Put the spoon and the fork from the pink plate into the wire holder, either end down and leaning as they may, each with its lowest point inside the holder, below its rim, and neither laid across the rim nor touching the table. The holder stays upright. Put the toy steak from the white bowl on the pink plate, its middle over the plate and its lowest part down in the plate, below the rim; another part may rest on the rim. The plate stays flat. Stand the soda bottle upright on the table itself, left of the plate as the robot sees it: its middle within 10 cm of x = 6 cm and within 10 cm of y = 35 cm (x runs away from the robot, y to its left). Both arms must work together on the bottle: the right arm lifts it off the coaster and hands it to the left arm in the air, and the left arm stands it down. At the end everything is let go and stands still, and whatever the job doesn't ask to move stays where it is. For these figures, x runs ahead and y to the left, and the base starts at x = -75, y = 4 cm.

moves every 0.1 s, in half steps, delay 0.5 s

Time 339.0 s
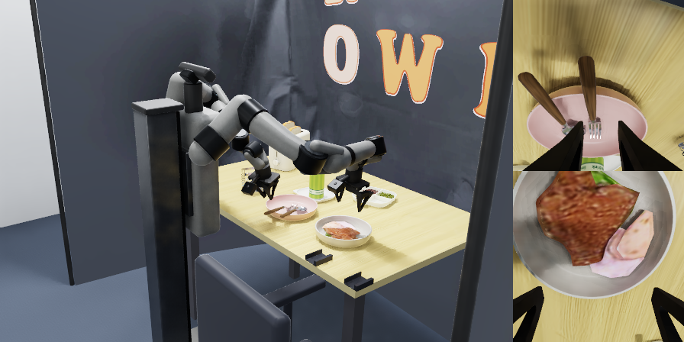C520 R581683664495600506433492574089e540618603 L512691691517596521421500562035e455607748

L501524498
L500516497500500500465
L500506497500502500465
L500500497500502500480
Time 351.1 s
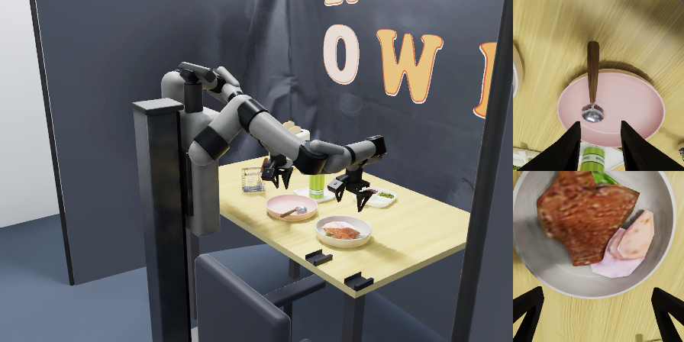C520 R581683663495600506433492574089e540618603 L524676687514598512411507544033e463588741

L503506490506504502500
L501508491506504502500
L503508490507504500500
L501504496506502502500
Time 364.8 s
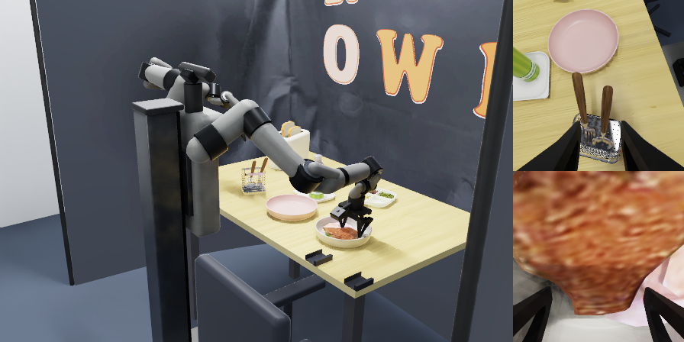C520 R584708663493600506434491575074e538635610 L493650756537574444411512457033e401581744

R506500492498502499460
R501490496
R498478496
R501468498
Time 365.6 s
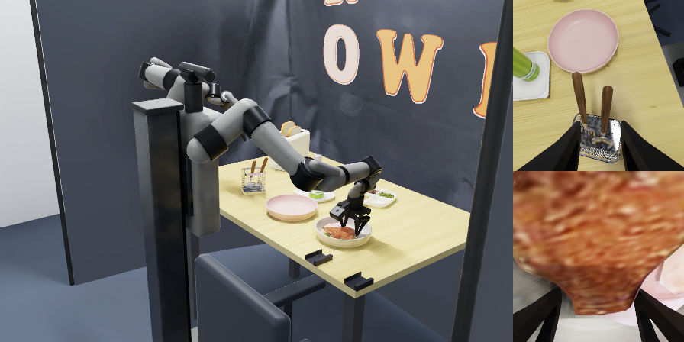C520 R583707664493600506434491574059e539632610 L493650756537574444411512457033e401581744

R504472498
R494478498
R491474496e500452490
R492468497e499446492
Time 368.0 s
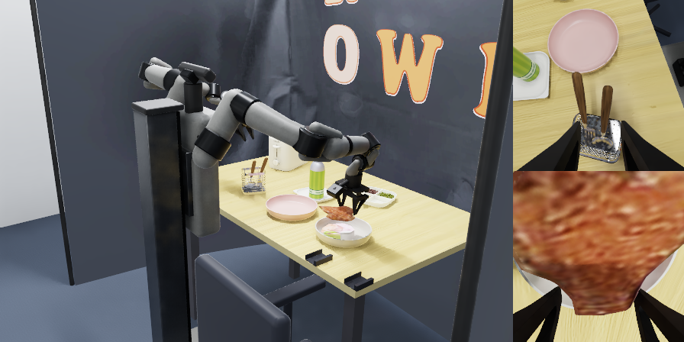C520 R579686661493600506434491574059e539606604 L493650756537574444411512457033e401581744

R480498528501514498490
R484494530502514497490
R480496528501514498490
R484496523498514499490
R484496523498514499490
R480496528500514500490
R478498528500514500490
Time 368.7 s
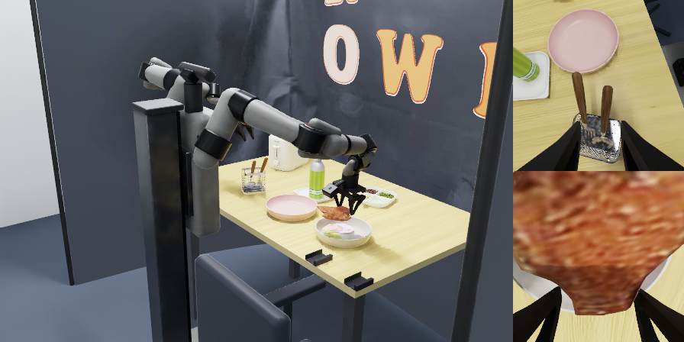C520 R577687664495600506440492580059e538603604 L493650756537574444411512457033e401581744

R480498525498514499490
R479498527500514500490
R480498528500514500490
R479500527500514500490
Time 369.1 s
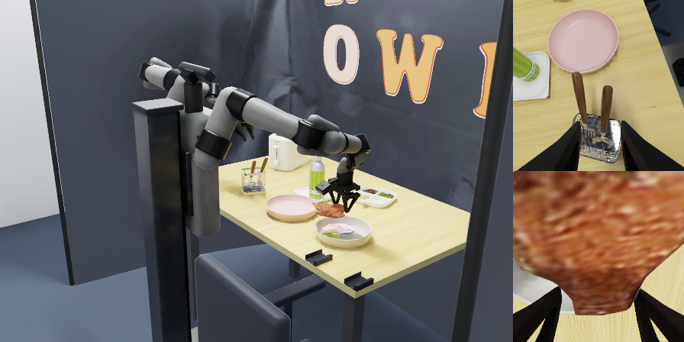C520 R574687669498600506449494586059e538601605 L493650756537574444411512457033e401581744

R476500527500514500490
R474500530500514500490
R476500530500512500490
R475502529500512500490
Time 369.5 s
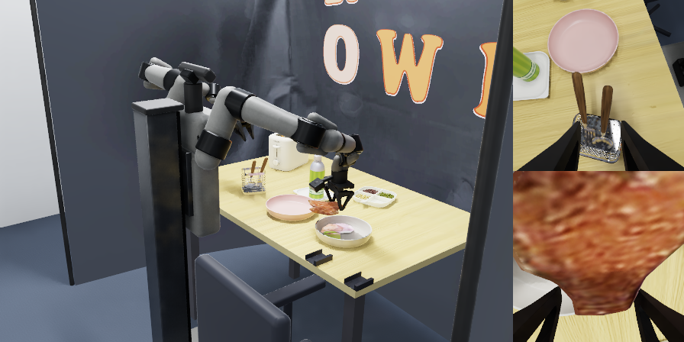C520 R571687674500600505459495591059e537600605 L493650756537574444411512457033e401581744

R475502529499512502490
R472502529499512502490
R474500530500512500490
R477500523499508502490
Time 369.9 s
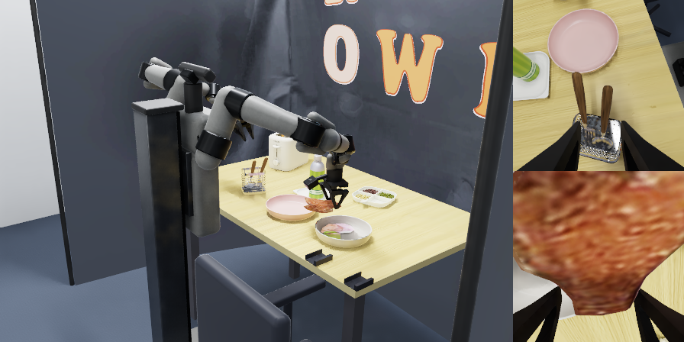C520 R568688679502600505469496595059e537599605 L493650756537574444411512457033e401581744

R479502522499508502490
R478504524499510502490
R470504528499510502490
R469504530499510502490
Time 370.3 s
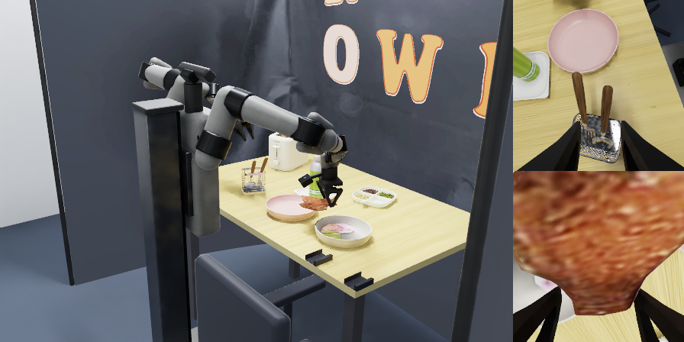C520 R565688684504600504478497598059e537600606 L493650756537574444411512457033e401581744

R470506528499510502490e506520509
R472506529500510503490e506522509
R477508518500506503490
R480506518499506502490
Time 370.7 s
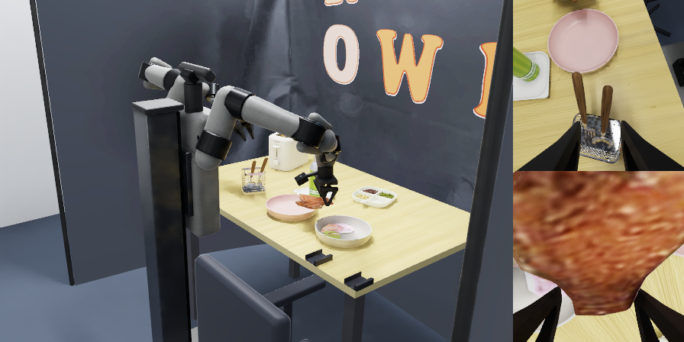C520 R562689688506600503487498599059e538601608 L493650756537574444411512457033e401581744

R477506523499510502490
R472508529499510502490
R467512526498510503490
R467512526498510503490
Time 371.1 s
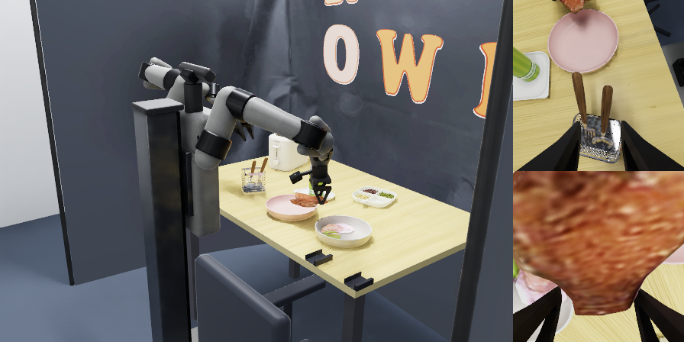C520 R559690692506600502494498600059e539603610 L493650756537574444411512457033e401581744

R469510527499510502490
R468512524499510502490
R469516522498508503490
R471518524498508503490
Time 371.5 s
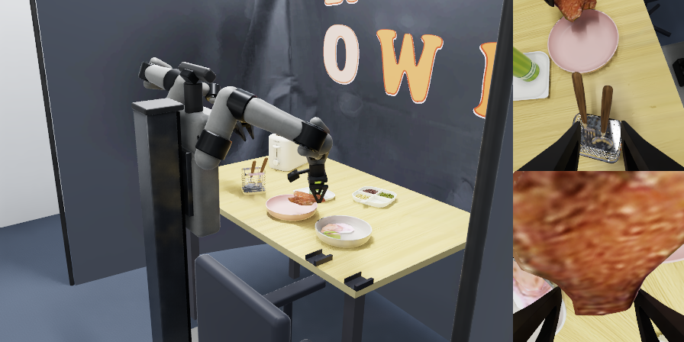C520 R557691697508600501502499600059e539605613 L493650756537574444411512457033e401581744

R473518525499508502490
R476518520499508502490
R481514516499506502490
R486516512
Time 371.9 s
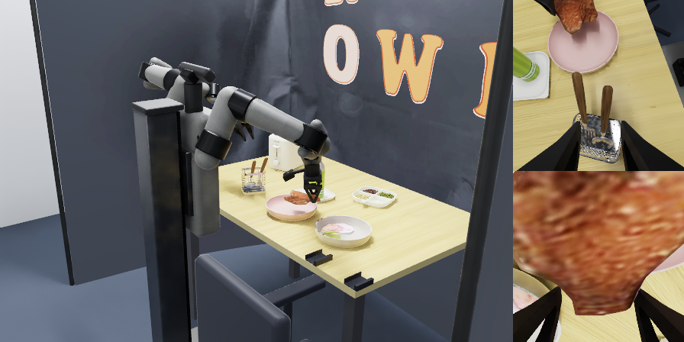C520 R553692701509600500510499599059e540608617 L493650756537574444411512457033e401581744

R487520508
R487522505
R487520508
R490516510
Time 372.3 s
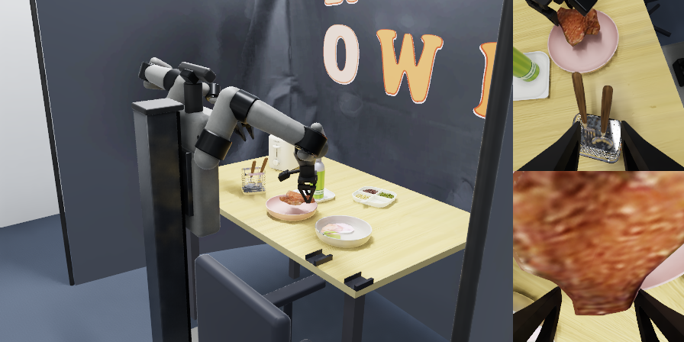C520 R549695706508600500517499599059e540611621 L493650756537574444411512457033e401581744

R490516507
R488516506
R489514505
R491512506
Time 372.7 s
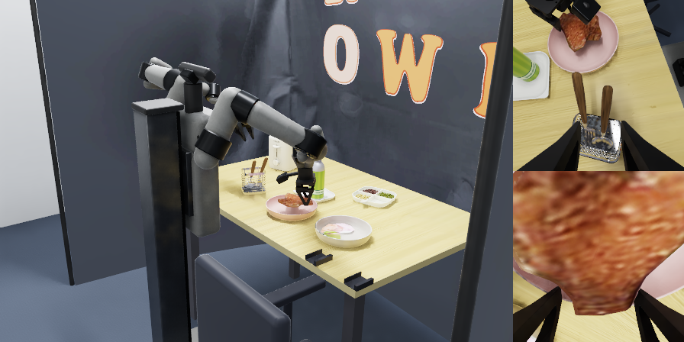C520 R548698707508600499517500598059e540614623 L493650756537574444411512457033e401581744

R493512507
R490512507
R490512507
R491510506
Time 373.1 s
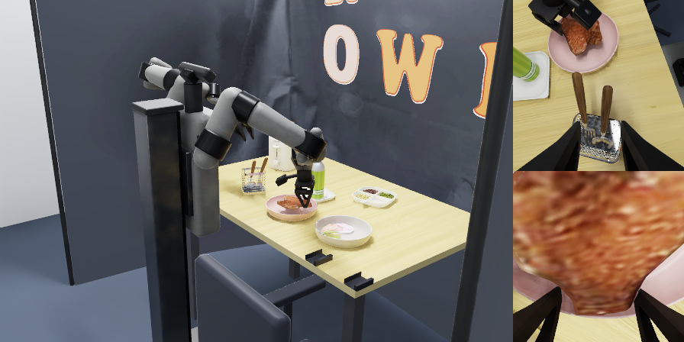C520 R547701708508600499517500598059e540615624 L493650756537574444411512457033e401581744

R491510506
R491512506
R491512506
R491512506
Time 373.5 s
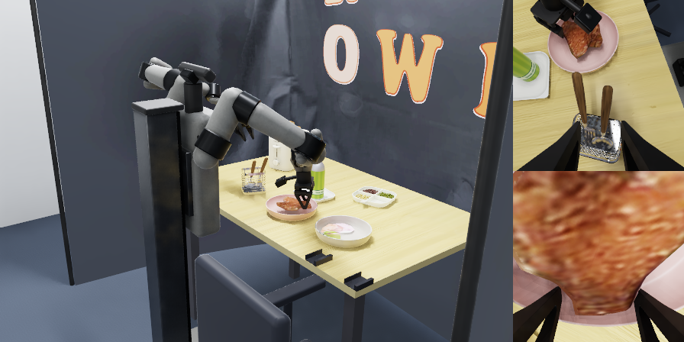C520 R547703709508600499517500598059e540617625 L493650756537574444411512457033e401581744

R491512506e498520503
R489508505e499518502
R490506503
R495498504
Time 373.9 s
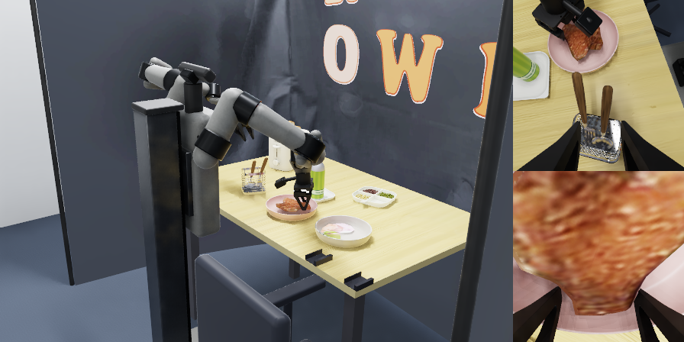C520 R547704710508600499517500598059e540618626 L493650756537574444411512457033e401581744

R497496505
R495498504
R495498504
R495498504
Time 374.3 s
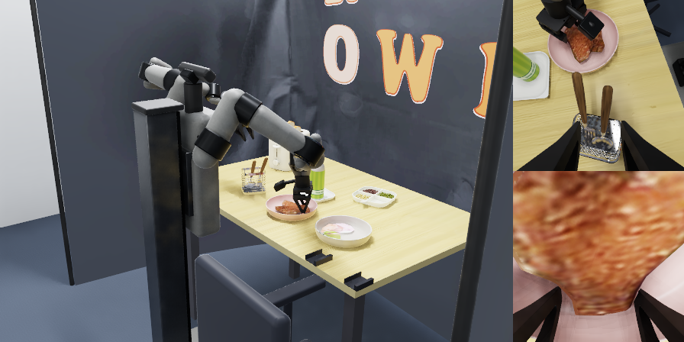C520 R546707710508600498517500598059e540620627 L493650756537574444411512457033e401581744

R496500502
hold
hold
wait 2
R500500500500500500518
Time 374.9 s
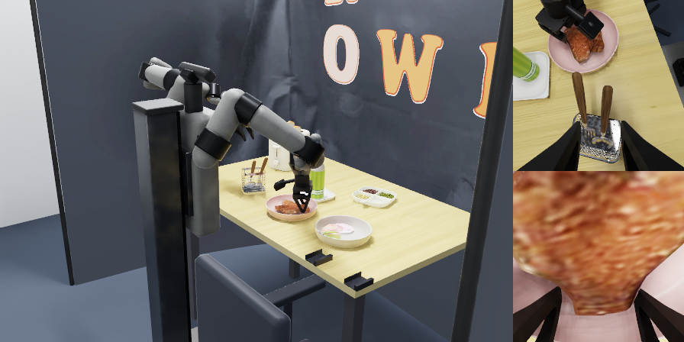C520 R546706710508600498517500598059e540620627 L493650756537574444411512457033e401581744

R500500500500500500518
R500500500500500500516
hold
hold
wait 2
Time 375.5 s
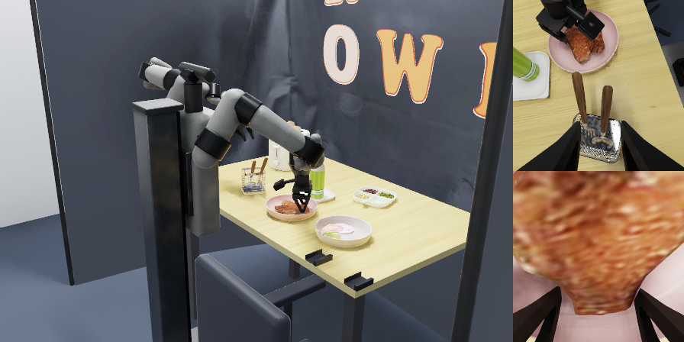C520 R545706710508600499517500599073e540620627 L493650756537574444411512457033e401581744

R500490500
R502476501
R502468501
R508466499
R509470494
R508470496
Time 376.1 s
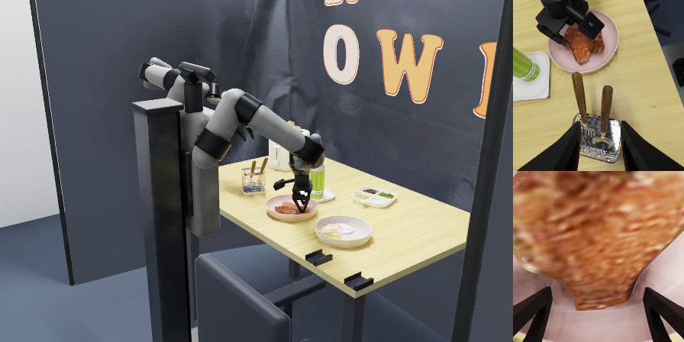C520 R545706710508600498517500599075e540620627 L493650756537574444411512457033e401581744

R507468497
R505472496
R508476499507510507500
R512476504514516515500
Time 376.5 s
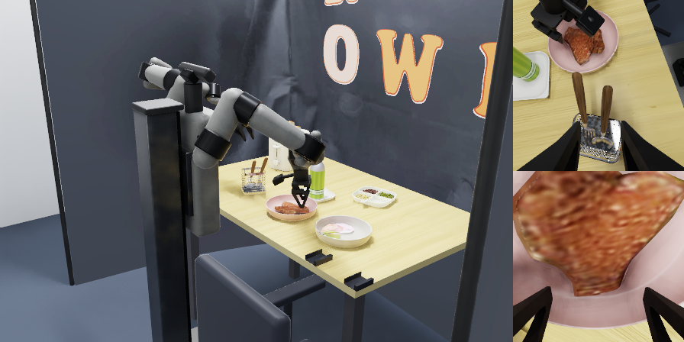C520 R545701711508600499516500599075e540618626 L493650756537574444411512457033e401581744

R516484502511514512500
R510496497511516515500
R507494505519520521500
R514492505523524523500
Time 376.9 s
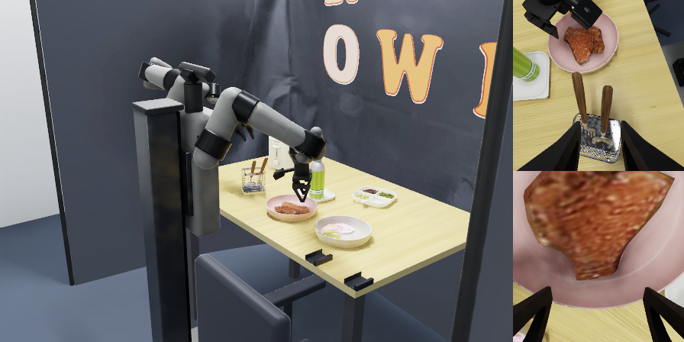C520 R545695712507600500517499599075e541615625 L493650756537574444411512457033e401581744

R515494503522524525500
R512498504522522525505
R513496506520522524505
R514496508520522524505
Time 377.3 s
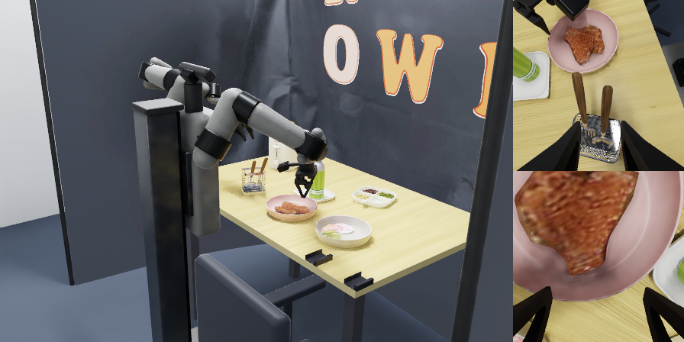C520 R547690714496599512529490595075e541616621 L493650756537574444411512457033e401581744

R514494508523522523500e494532474
R517496504523524523500e492534473
R514500505522524525500
R509498509522520525500
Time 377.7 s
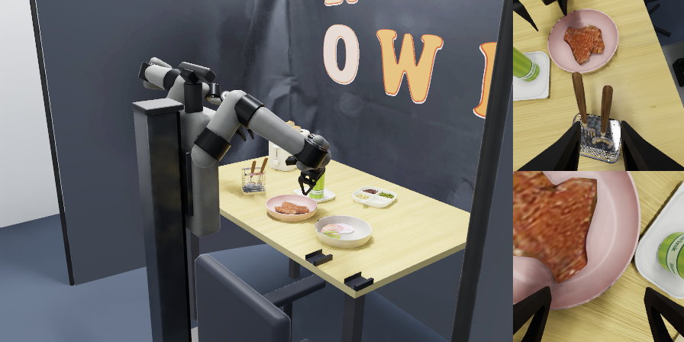C520 R550688716485595527545482588078e540619616 L493650756537574444411512457033e401581744

R515492510523522523500
R520494507520524524500
R518496505522522525500
R517496507523522523505
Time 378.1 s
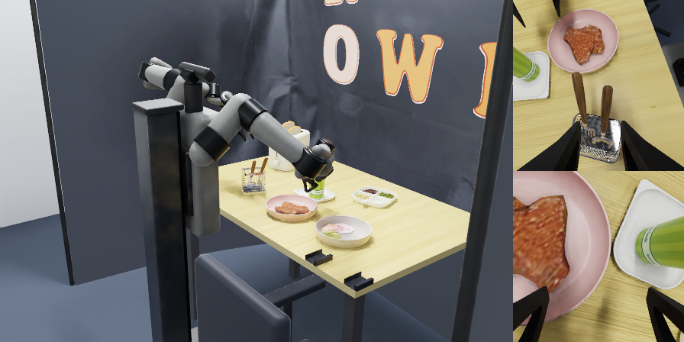C520 R554686719475585547563477574080e539626611 L493650756537574444411512457033e401581744

R517498507521522522505
R510500503511514515500
R510498503511514512500
R513492509516516516500
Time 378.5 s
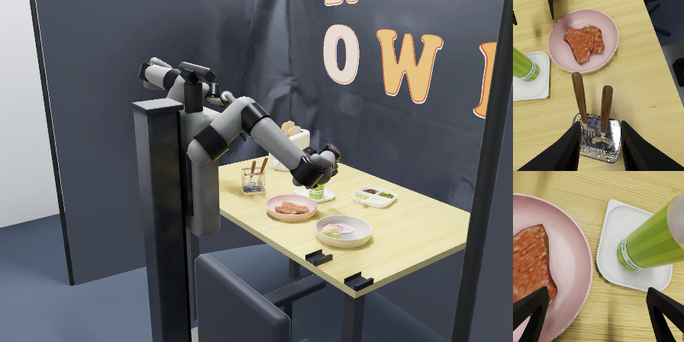C520 R556683722471573562575477562080e538630609 L493650756537574444411512457033e401581744

R513494506516516516500
R509498504514514515500
R509494509514512515500
R510494510512512514500
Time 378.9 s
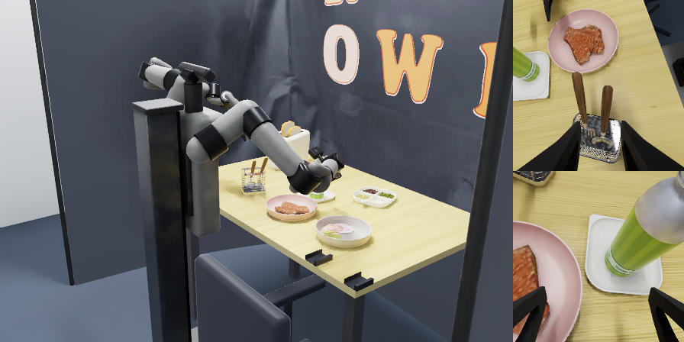C520 R558682724470561573584481550084e536635607 L493650756537574444411512457033e401581744

R509494509512512511500
R508494506512510511505
R508492506512510511505
R508492506512512511500
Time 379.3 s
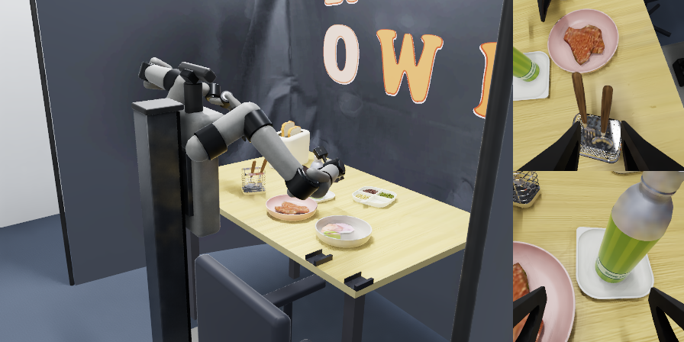C520 R561681725472551581590485540084e535638606 L493650756537574444411512457033e401581744

R507494507511510512500
R507494507509510511500
R509492509510510510500
R508494506510510510500
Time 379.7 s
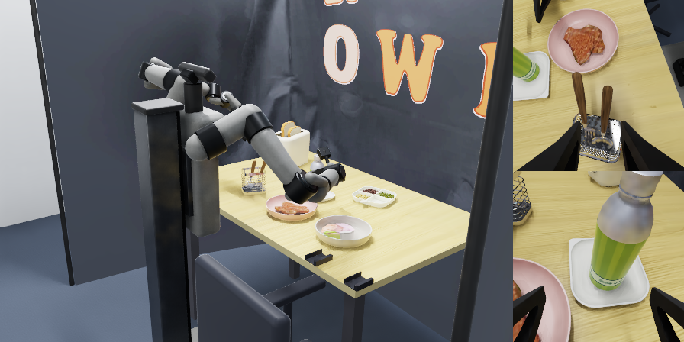C520 R562680726475543587594489533087e533642606 L493650756537574444411512457033e401581744

R508494506512510511500
R511494505512512511500
R511494505510512510500
R505496503507506507500
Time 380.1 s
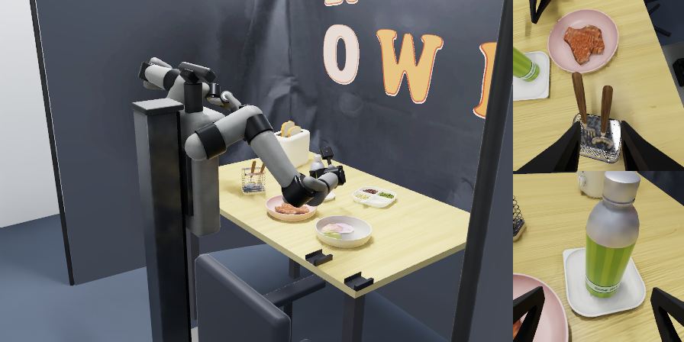C520 R564679728478535591596494525088e532645606 L493650756537574444411512457033e401581744

R503496502
R504496501
R503498500
R503496500
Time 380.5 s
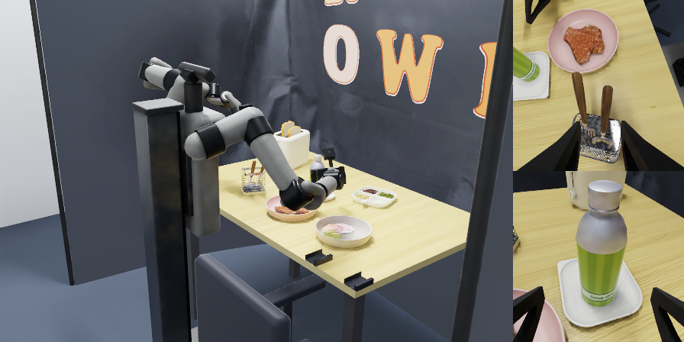C520 R565678729482528594598498519088e530647606 L493650756537574444411512457033e401581744

R503496500
hold
hold
hold
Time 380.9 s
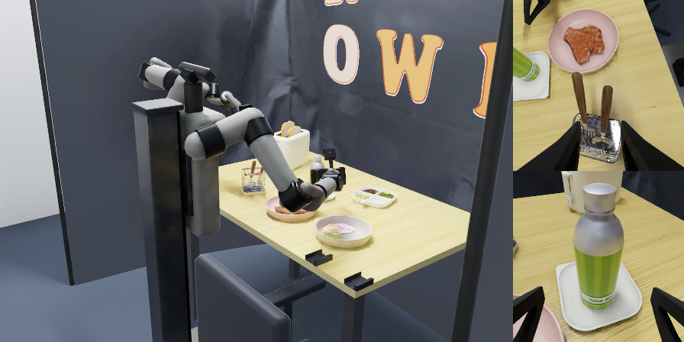C520 R565678729483527595598499518088e530648606 L493650756537574444411512457033e401581744

hold
R499504512
R497506522
R492506531
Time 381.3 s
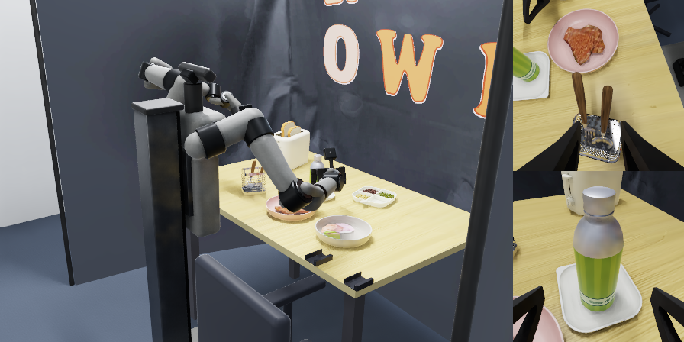C520 R565678729483526595598500518088e530648606 L493650756537574444411512457033e401581744

R491504533
R491506533
R491508533
R491508533
R492506526
R492506526
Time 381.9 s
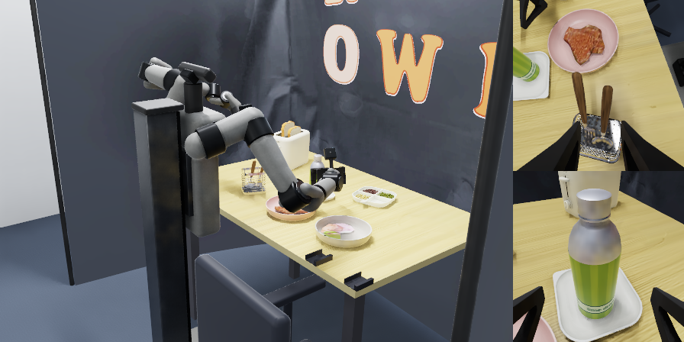C520 R565678733483524595599500517088e530650610 L493650756537574444411512457033e401581744

R493508527
R490508532
R491508533
R491506533
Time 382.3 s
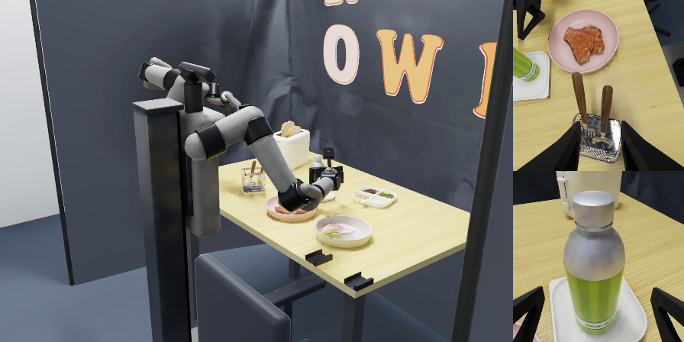C520 R564679739483524596598500517088e529652615 L493650756537574444411512457033e401581744

R491506533
R491506530
R491504530
R491502533
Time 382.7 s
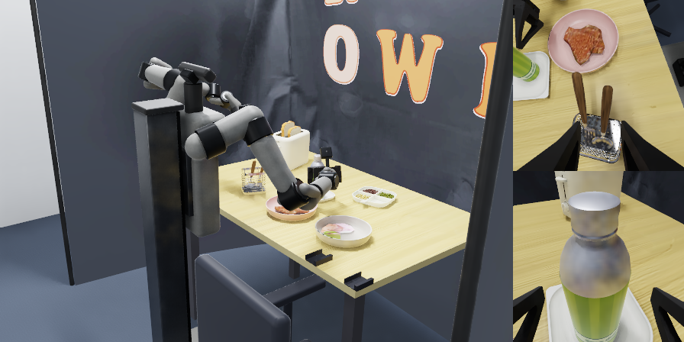C520 R563681743483524596599500517088e529653619 L493650756537574444411512457033e401581744

R492500526
R494500513497500498460
R497502505497500498460
R498502503498498496460
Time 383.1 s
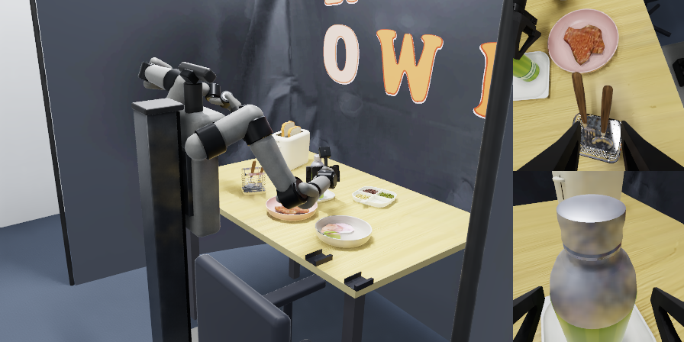C520 R562682749483524596599501517088e529654624 L493650756537574444411512457033e401581744

R498500503498498496460
R499502502498498496460
R498500503500500497460
R499488502
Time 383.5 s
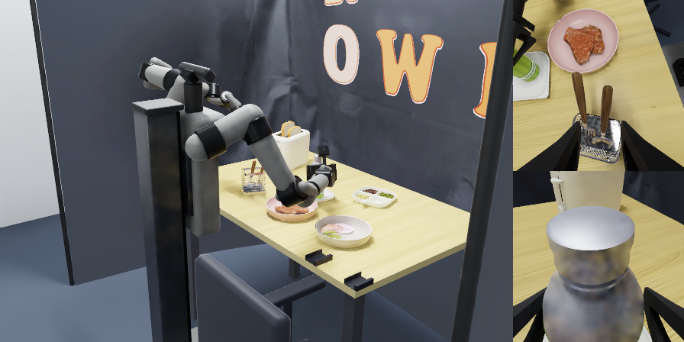C520 R562682753484525596599501517062e529654628 L493650756537574444411512457033e401581744

R499476502
R499466502
R502458501
R503450502
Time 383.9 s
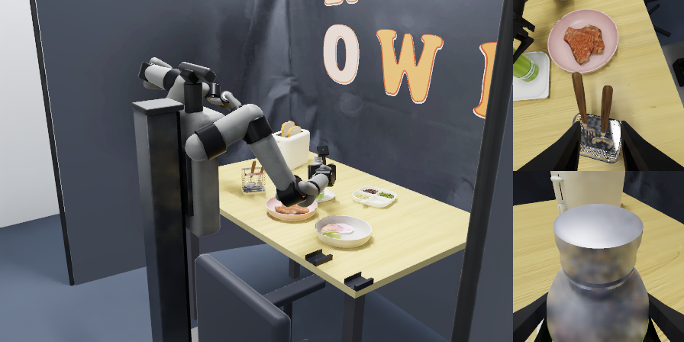C520 R561682753484525595599500517061e529654628 L493650756537574444411512457033e401581744

R504448505
R505454503
R506454502
R506452502
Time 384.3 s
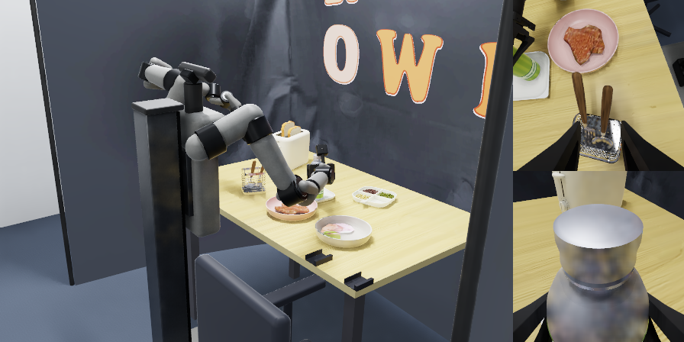C520 R560681752483528595599500517061e529653627 L493650756537574444411512457033e401581744

R508448503
R506446502
R505446503
R506448502
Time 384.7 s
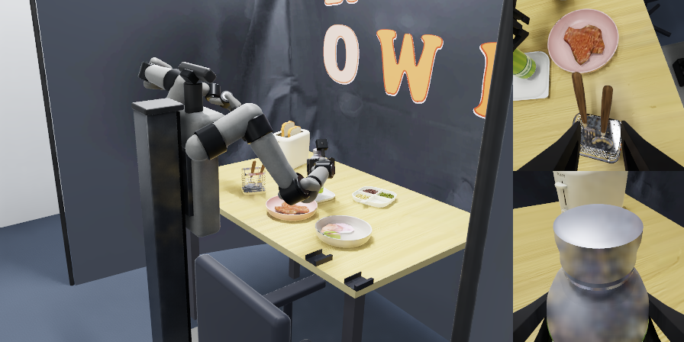C520 R560676753483528594598501518061e531651626 L493650756537574444411512457033e401581744

R506452502
R506464502
R506474502
R503480502
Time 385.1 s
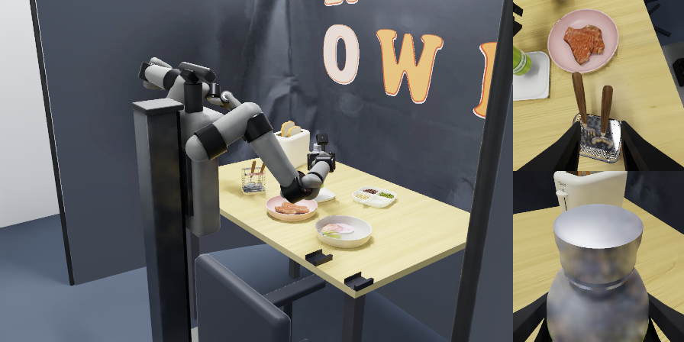C520 R560670752483528594598501517061e532649625 L493650756537574444411512457033e401581744

R503480502
R503480502
R504482501
R504484501
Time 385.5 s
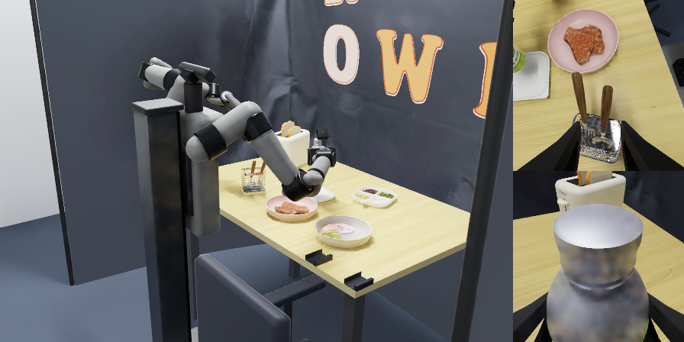C520 R560666753483528595598500517061e533648625 L493650756537574444411512457033e401581744

R502488501
R499494502
hold
hold
hold
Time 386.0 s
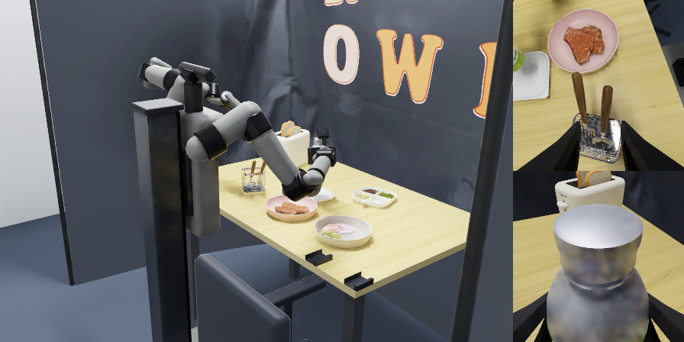C520 R561664753483527595599500517061e533648625 L493650756537574444411512457033e401581744

hold
R494490498 L511498498494498498510
R488480496 L523494499487494494510
R483476496 L530494499484492491506
R485480494497502500490 L530496499485492490500
R491490496 L523496499491494491500
R488490496 L522494501490494493510
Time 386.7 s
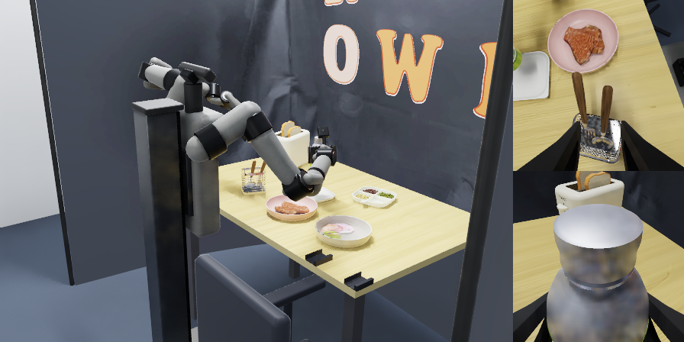C520 R561663753484526595599500517061e533647625 L493650756537574444411511456035e401581744

R486488495 L527492500487492491510
R481480496499502502490 L532492500485492490505
R482482495 L533494499484492491500
R488490496 L523494502492494494500
